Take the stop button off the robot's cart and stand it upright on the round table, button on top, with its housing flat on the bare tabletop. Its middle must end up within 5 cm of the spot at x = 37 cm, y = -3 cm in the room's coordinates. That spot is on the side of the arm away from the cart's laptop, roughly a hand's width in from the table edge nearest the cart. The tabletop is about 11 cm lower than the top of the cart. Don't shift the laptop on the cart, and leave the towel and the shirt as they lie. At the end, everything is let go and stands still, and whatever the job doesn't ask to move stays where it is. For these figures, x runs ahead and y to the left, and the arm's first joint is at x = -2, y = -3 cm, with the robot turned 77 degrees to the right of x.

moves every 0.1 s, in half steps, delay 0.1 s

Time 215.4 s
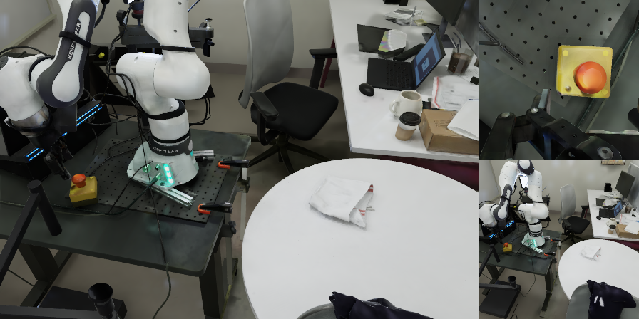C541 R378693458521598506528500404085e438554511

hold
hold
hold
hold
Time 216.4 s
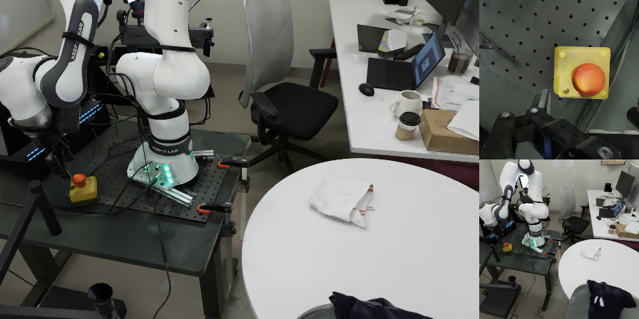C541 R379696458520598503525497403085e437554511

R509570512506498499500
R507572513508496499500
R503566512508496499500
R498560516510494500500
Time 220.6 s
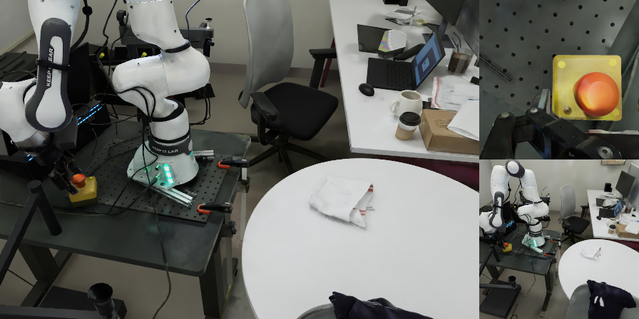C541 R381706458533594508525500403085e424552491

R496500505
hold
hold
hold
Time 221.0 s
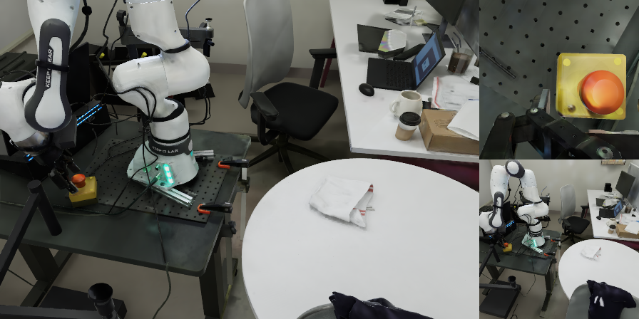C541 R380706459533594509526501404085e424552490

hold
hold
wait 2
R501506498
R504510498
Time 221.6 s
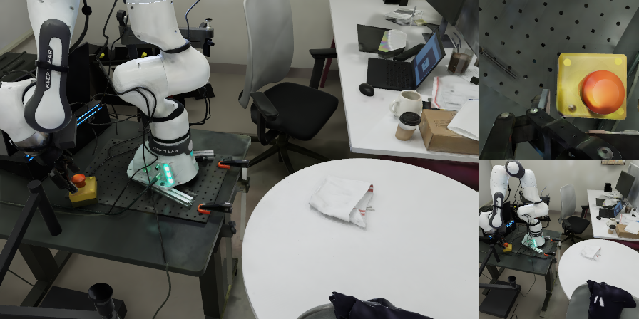C541 R380706459533594510526501403085e424552489

R504514498
R505518497
R504520495
R506522492
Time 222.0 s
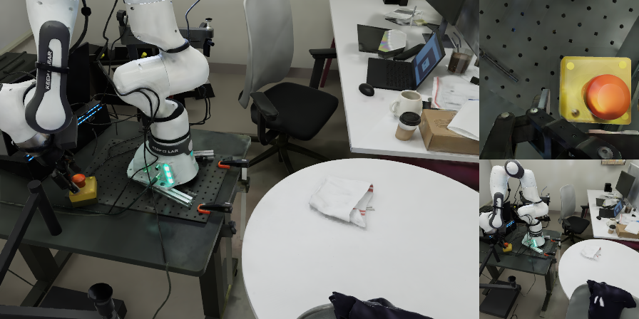C541 R381708461534594511527501404085e423553489

R506524489
R507524488
R508524486
R511524486
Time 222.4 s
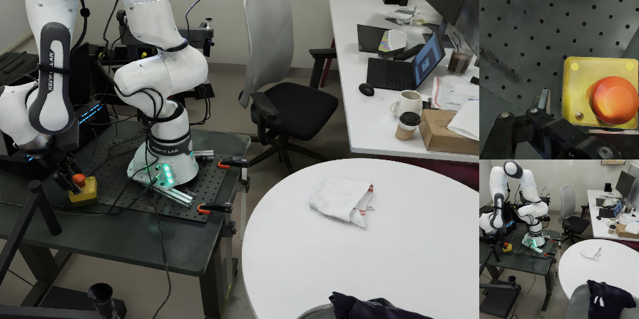C541 R381710461534594511528501404085e420554491

R511522486
R510522487
R511518493
R511516496
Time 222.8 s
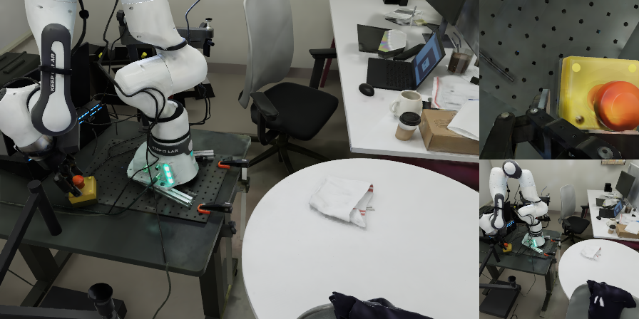C541 R381711460533594510528500404085e419554492

R510514497500504500460
R511512499500504500460
R512512501500504500460
R516512512503506500460
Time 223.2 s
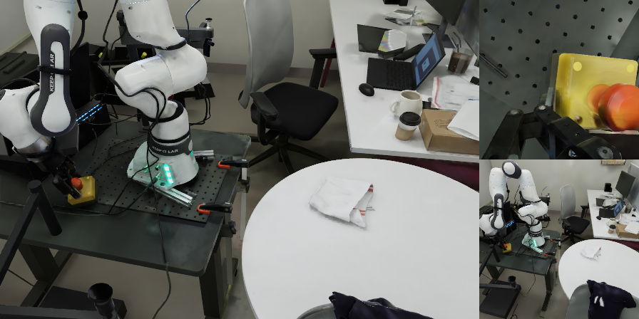C541 R380711458533594509528499404074e418555493

R519514512503506500460
R519514512503506500460
R519514512503506500460
R519514512
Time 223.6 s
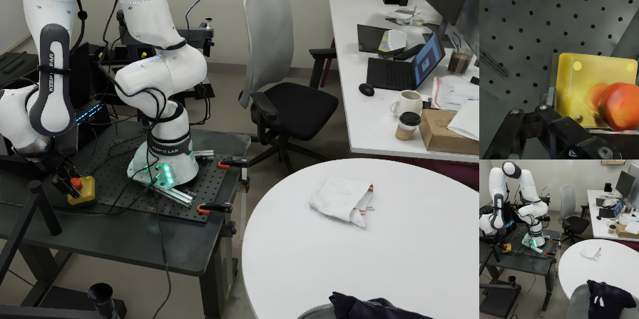C541 R380711458533594509528499404073e418555493

R519514512
R519514512
R519514512
R519504512
R519496512
R519484512
R520474510503502500460
R519466512504500501460e561476471
R516462515507498501460e554482502
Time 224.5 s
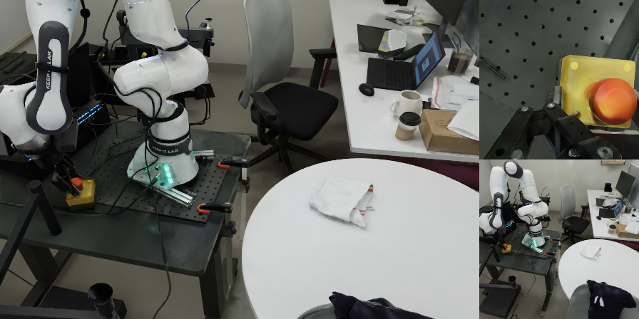C541 R381707457533594506525498403055e422553491

R517458514506498499460
R515454507503500500460
R511446496500504500460
R510436480496506502461
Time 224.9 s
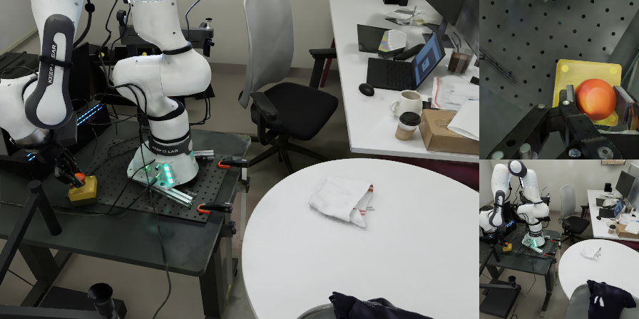C541 R383702459534593512528502404040e428552493

R506448477495506503461
R499460482495506503461
R496474489496506505490
R495482496499506504490
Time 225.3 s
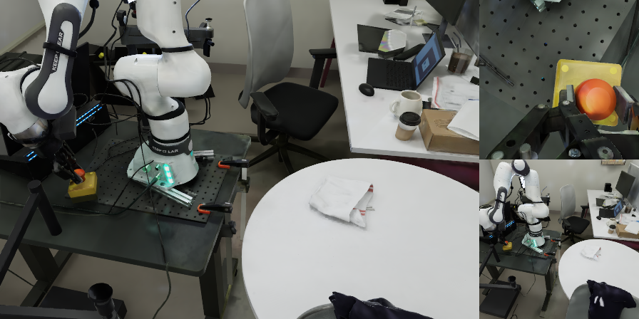C541 R384697456535593510528499404040e431552501

R494486498501506506490
R496486499502504504490
R497488498
R498492499
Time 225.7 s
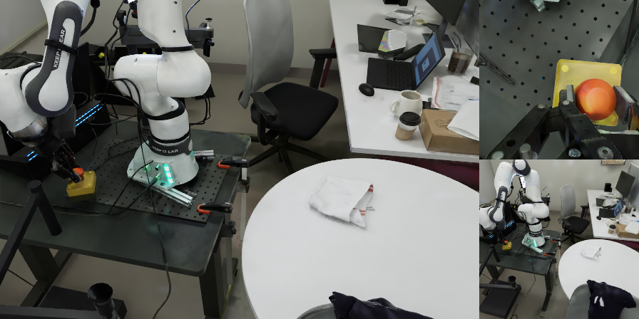C541 R384696456534594510527501404040e432553504

R498496499
hold
hold
hold
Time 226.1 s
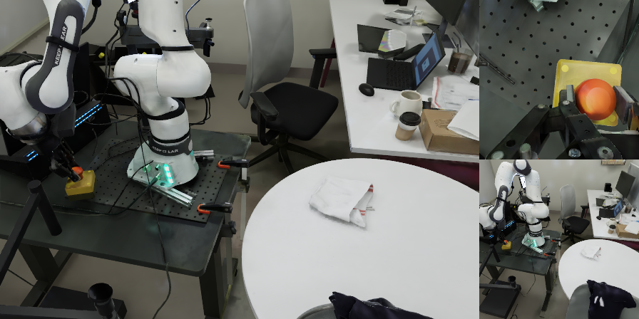C541 R383695456533594509526500403040e432553505

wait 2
R507500491500496500490
R512496481500494500490
R522492462500488500490
R533488445500484500490
R548484423500478500490
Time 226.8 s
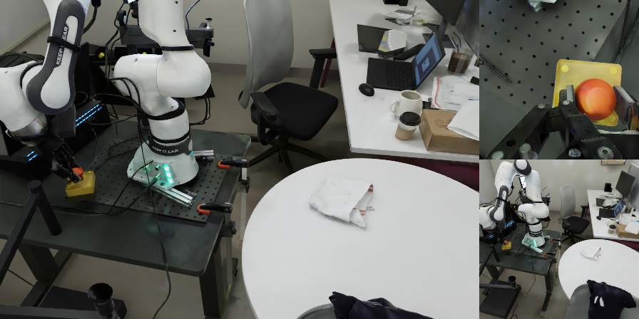C541 R385694453532594511530501405040e432553505

R560480407498474499490
R577478395498470499490
R587478388498466496490
R599480390498464496490
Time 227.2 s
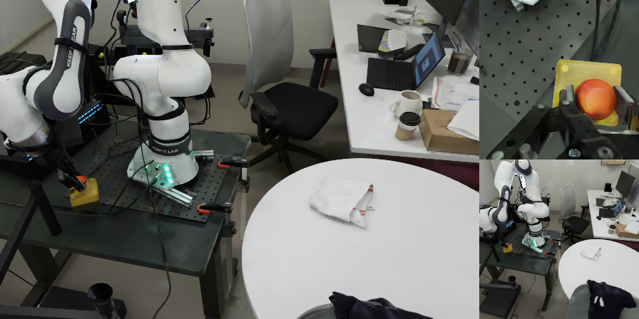C541 R394691439529594517545502411040e431553503

R607482393498464496490
R610484401498464496490
R615484407501464496490
R621488417501464496490
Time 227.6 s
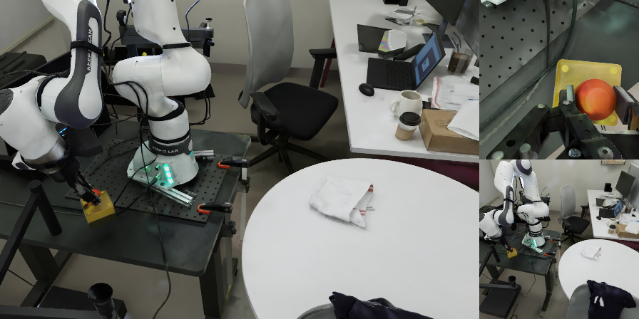C541 R410688424525594521563501422040e429552498

R622490422502464497490
R624494429501464498490
R625498435503464500490
R627502442503464500490
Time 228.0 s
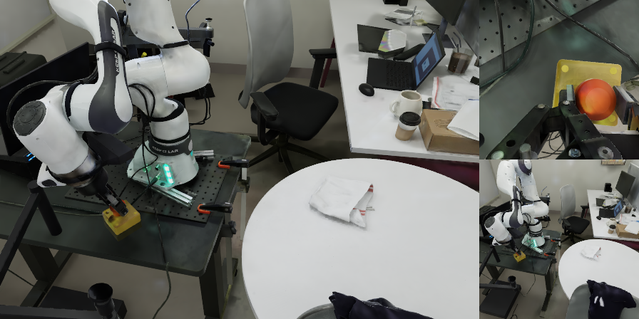C541 R430686414522594526577500436040e429551491

R630506447503466500490
R631510455502464501490
R632512461502464501490
R636516469500464500490
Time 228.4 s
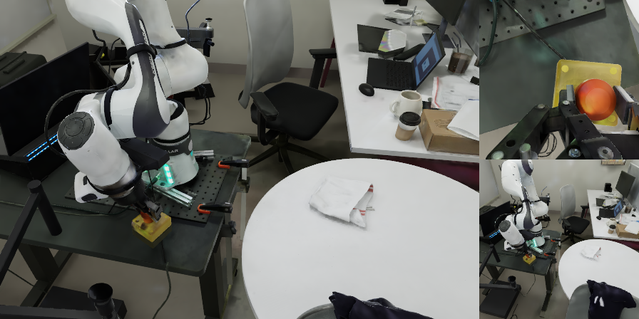C541 R451686409516594531588501452040e433550483

R638520473498464499490
R638524483498464499490
R637528490498462499490
R637530500498460499490
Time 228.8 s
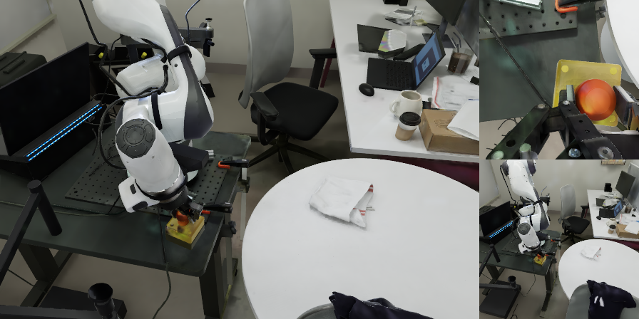C541 R472687409510594534595501469040e439549476

R638534506497460498490
R636538515497460498490
R632540522497460498490
R628546531498460496490
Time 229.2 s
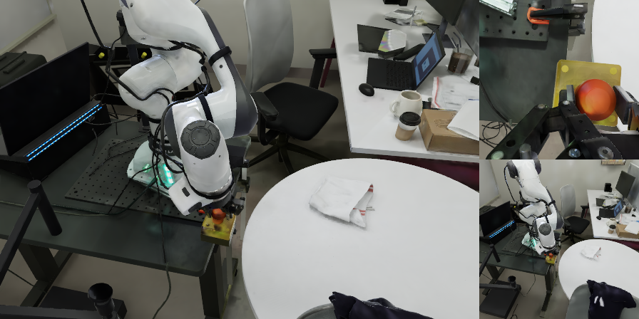C541 R492690414502594535599502489040e449549471

R627548536498460496490
R624554543498460496490
R620560548498458496490
R615568554498458496490
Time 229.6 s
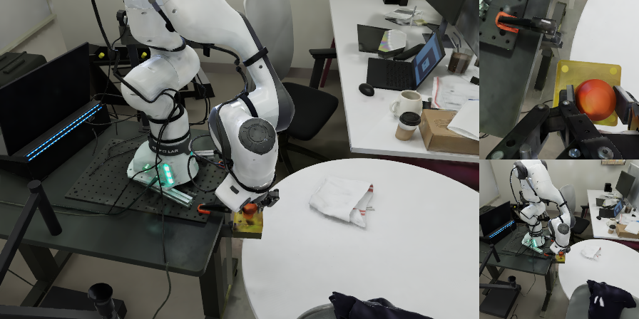C541 R510695423495594535600502509040e460551468

R608574559498460496490
R602584562498460496490
R596594562500460497490
R581602553500468497490
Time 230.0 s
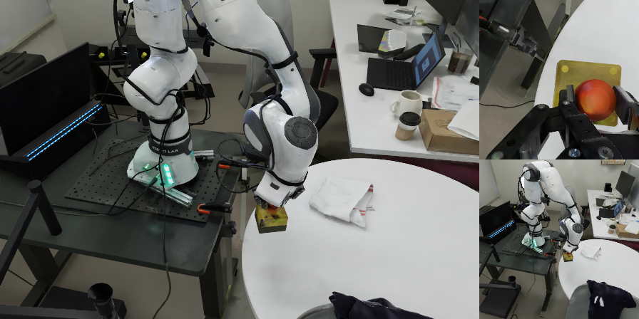C541 R525704436488594533596502529040e474554467

R570610544500474497490
R549610525499484494490
R537608511499490494490
R522596497498496496490
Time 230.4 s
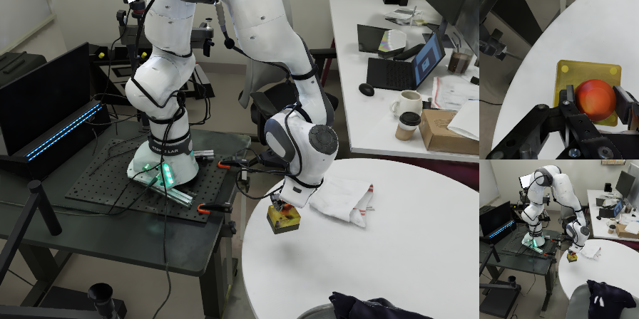C541 R533718444485593533592502538040e487560465

R517584488
R512570484
R511558483498498493490
R508546483498498493490
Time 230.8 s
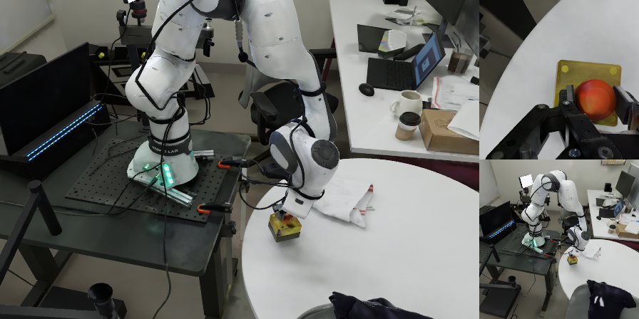C541 R534727445484593532592503538040e495566463

R506538482498498493490
R506530482498498493490
R505526484498498493490
R505520484
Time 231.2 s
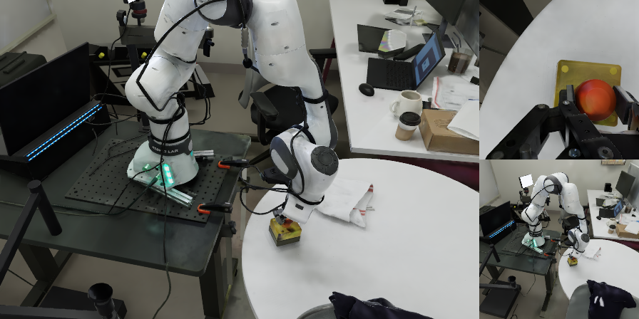C541 R535731445484593532592502539040e498569462

R504516485
R502514484
R502514484
R502514484
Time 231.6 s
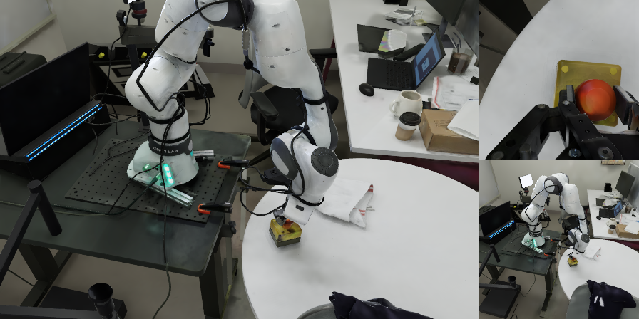C541 R535731444485593532592501539040e499569461

R500512487
R501510493
R501504496
hold
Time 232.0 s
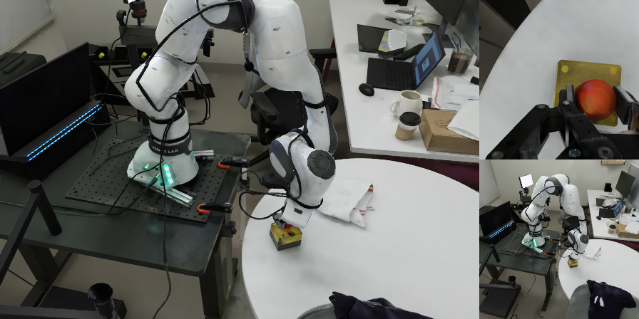C541 R535733443486594531592500539040e500570461

hold
hold
hold
hold
R499498502502500501540
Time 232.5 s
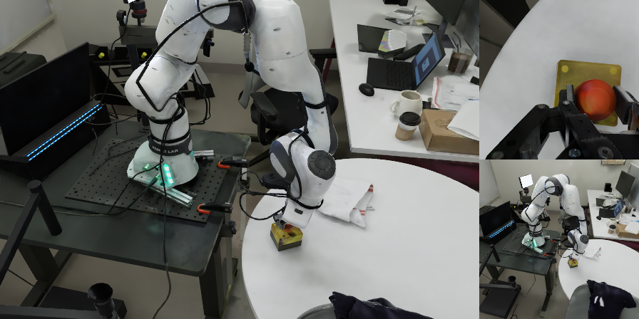C541 R535733443487594531592500539040e500570460

R500496500502500501540
R500494500502500501540
R500492500502500501538
R498486499500500503529
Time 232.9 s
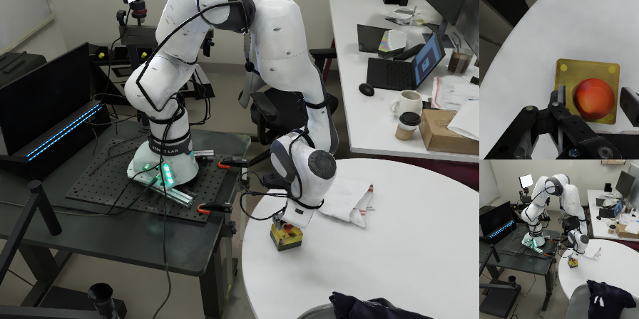C541 R536733442487594531592500540065e500570460

R497478498500500503520
R497456490500502503511
R500436484
R500410477
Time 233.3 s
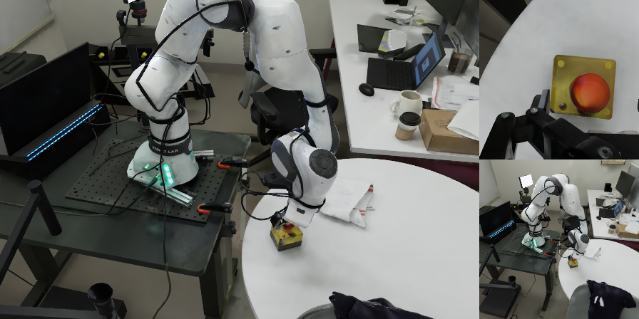C541 R537730441488594531592499540085e498568461

R501394476
R500392477
R499396482501502506500
R493418489501502506500
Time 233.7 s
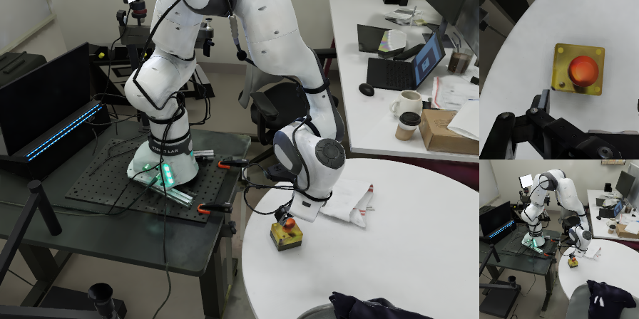C541 R540717435489594531592497540085e491563463

R491438495499502507500
R487462500500502510500
R485480506500502510500
R485490506500502510500
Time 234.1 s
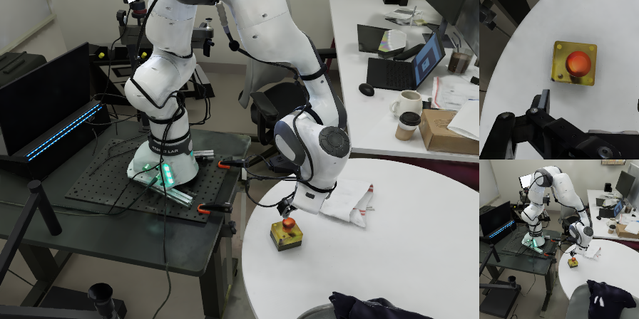C541 R540710434490594532592497540085e486560464

R485492506500502510500
R485494506498502509500
R486494505498502509500
R491494505499502507500
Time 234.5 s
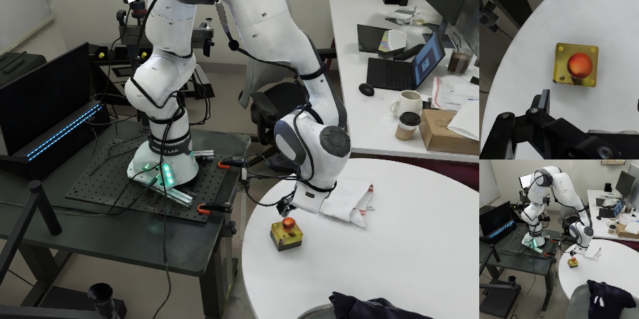C541 R539710434488594532592499539085e486559464

R495492503
R497494500
R498496499
hold
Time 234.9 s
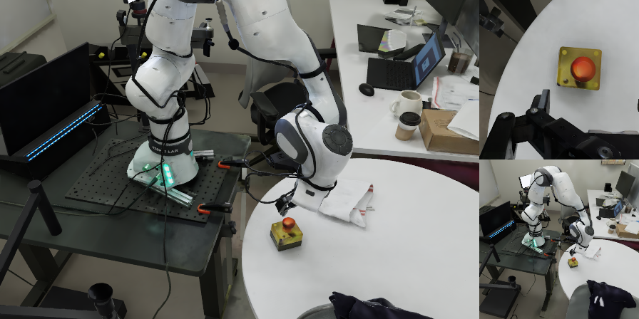C541 R539709435486594532592501539085e485559465

hold
hold
hold
hold
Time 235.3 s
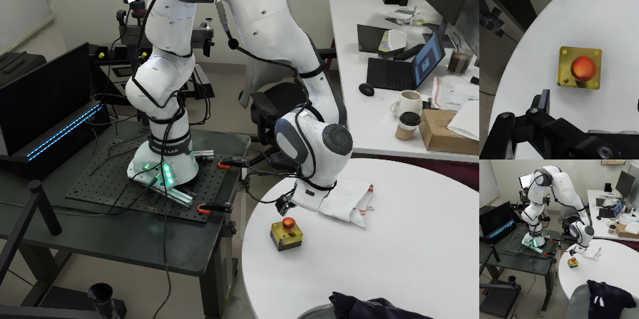C541 R538709435486594532592501539085e485559465

hold
hold
hold
hold
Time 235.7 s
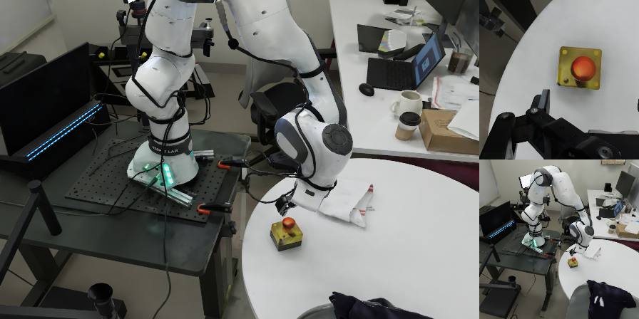C541 R538709435486594532592501539085e485559465

hold
hold
hold
hold
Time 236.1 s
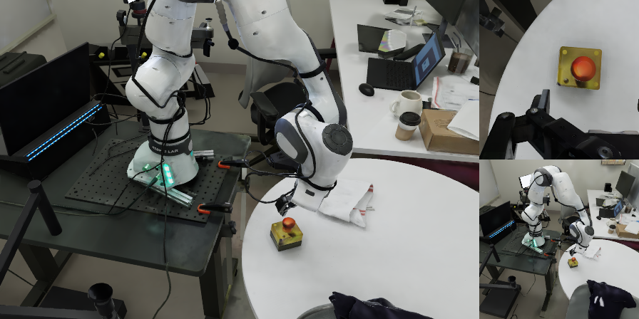C541 R538709435486594532592501539085e485559465

done
